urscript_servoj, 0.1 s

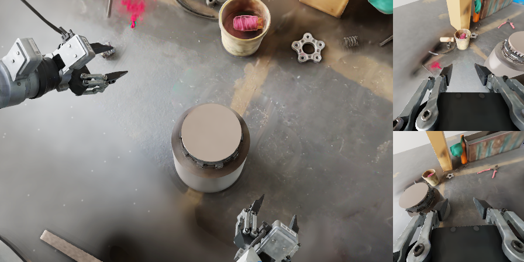R joints -92 68 24 114 26 -27 2, 411 -192 220, 77 22 -59, 16 -98 -14, 64. L joints 89 -68 -27 -115 -11 34 5, 421 206 223, 75 -19 -63, -29 -96 -5, 54. Camera 207 -187 1204, 21 19 -96, 67 -74 0
servoj([-1.6007, 1.1933, 0.4236, 1.9915, 0.4583, -0.4741, 0.0396]) # right
rq_move(94) # right
servoj([1.5586, -1.1869, -0.4697, -2.0091, -0.1989, 0.5891, 0.0948]) # left
rq_move(120) # left

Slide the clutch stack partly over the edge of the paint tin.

servoj([-1.5895, 1.1385, 0.4533, 1.9513, 0.6097, -0.4729, -0.0380]) # right
rq_move(96) # right
servoj([1.4820, -1.0483, -0.4144, -1.9923, -0.2064, 0.6239, 0.1918]) # left
rq_move(129) # left
